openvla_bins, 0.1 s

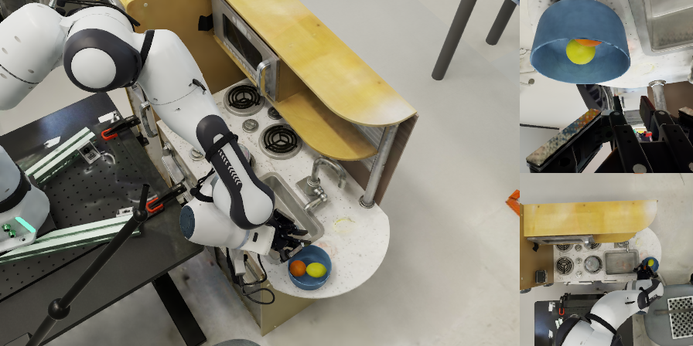R 108 163 1302, 75 17 63, -24 -83 51, 25. Camera 1363, 0 -54 -84

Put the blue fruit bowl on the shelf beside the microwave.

128 128 128 128 128 128 75
